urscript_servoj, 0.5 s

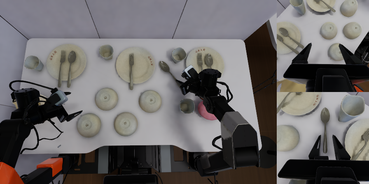R joints 5 108 -55 -4 23 -23, 406 -222 61, 57 44 -70, 61 -79 0, 33. L joints 4 84 -61 38 -35 47, 267 251 140, 42 -56 -71, -80 -60 1, 93. Camera 152 -2 850, 23 -2 -97, 1 -100 2
servoj([0.0954, 1.8850, -0.9617, -0.0711, 0.4100, -0.3973]) # right
rq_move(166) # right
servoj([0.0646, 1.4637, -1.0601, 0.6648, -0.6164, 0.8165]) # left
rq_move(2) # left

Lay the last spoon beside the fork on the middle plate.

servoj([0.1099, 1.9128, -0.9431, -0.1170, 0.4042, -0.3925]) # right
rq_move(164) # right
servoj([0.0659, 1.4517, -1.0453, 0.6648, -0.6279, 0.8234]) # left
rq_move(1) # left
